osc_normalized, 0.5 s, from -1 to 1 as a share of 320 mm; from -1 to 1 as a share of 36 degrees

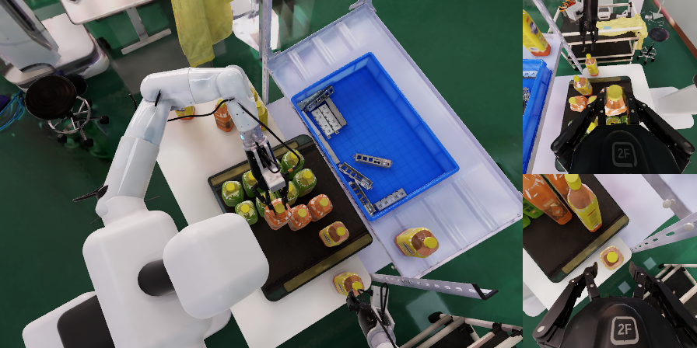R 503 -320 263, 26 34 -91, 79 -61 0, 65. L 366 48 439, -1 -75 -66, -100 1 0, 31. Camera 235 -75 1446, 13 24 -96, 89 -46 0

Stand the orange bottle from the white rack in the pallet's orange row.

[0.000, 0.000, 0.000, 0.000, 0.000, 0.000, -0.39, -0.006, -0.085, -0.369, 0.002, -0.005, -0.147, 1.00]
